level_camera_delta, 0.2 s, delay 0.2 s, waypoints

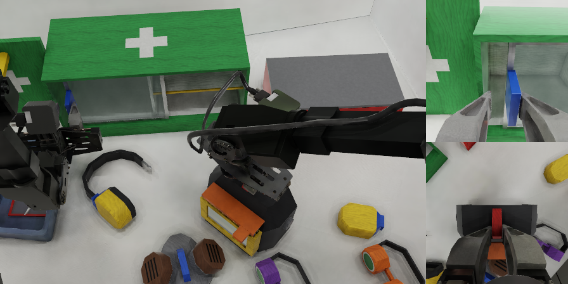R 62 678 374, 17 97 19, 76 0 -65, 14. L -280 700 538, -7 16 98, 100 2 7, 25. Camera 826, 0 83 55, 100 0 0

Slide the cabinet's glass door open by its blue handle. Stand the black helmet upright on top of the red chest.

R500500500500501499486 L484503495499497500501
